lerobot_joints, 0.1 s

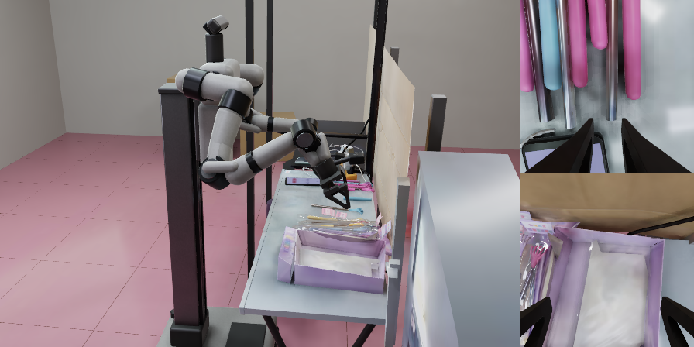R joints 10 36 31 -134 65 89 19, 467 -346 241, 55 1 -83, 0 -100 -1, 89. L joints 14 43 8 -114 27 71 -12, 425 353 30, 30 -4 -95, -12 -99 0, 22. Torso joints 685. Base. Camera 371 -1763 828, -10 93 -34, 99 11 0
{"right_j1.pos": 9.5, "right_j2.pos": 36.0, "right_j3.pos": 31.2, "right_j4.pos": -133.8, "right_j5.pos": 65.4, "right_j6.pos": 89.2, "right_j7.pos": 19.1, "right_grip.pos": 99, "left_j1.pos": 14.4, "left_j2.pos": 42.6, "left_j3.pos": 8.0, "left_j4.pos": -113.8, "left_j5.pos": 26.7, "left_j6.pos": 70.6, "left_j7.pos": -11.6, "left_grip.pos": 25, "t1.pos": 684.5, "forward.pos": 0.0, "left.pos": 0.0, "turn_left.pos": 0.0}

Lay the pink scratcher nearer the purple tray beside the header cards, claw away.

{"right_j1.pos": 9.5, "right_j2.pos": 36.0, "right_j3.pos": 31.2, "right_j4.pos": -133.8, "right_j5.pos": 65.4, "right_j6.pos": 89.2, "right_j7.pos": 19.1, "right_grip.pos": 99, "left_j1.pos": 13.9, "left_j2.pos": 42.3, "left_j3.pos": 7.4, "left_j4.pos": -112.8, "left_j5.pos": 26.3, "left_j6.pos": 69.9, "left_j7.pos": -11.6, "left_grip.pos": 24, "t1.pos": 684.5, "forward.pos": 0.0, "left.pos": 0.0, "turn_left.pos": 0.0}
